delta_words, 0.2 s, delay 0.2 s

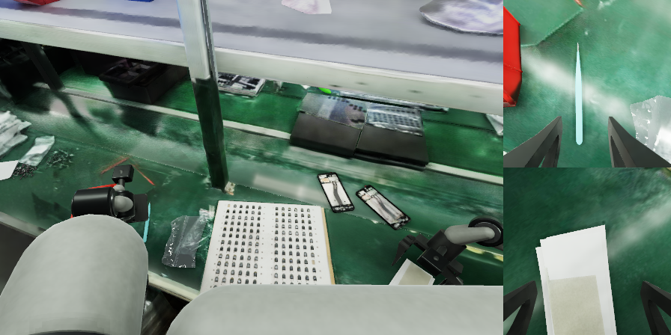R 385 628 227, -44 84 -32, -59 1 81, 88. L -321 575 392, -8 84 54, 99 0 15, 38. Base. Camera 683, -1 72 69, 100 1 0

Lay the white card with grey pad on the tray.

R left 3 down 13 near 18 ccw 7 tipleft 1 open 2 L tipaway 0 B500500500
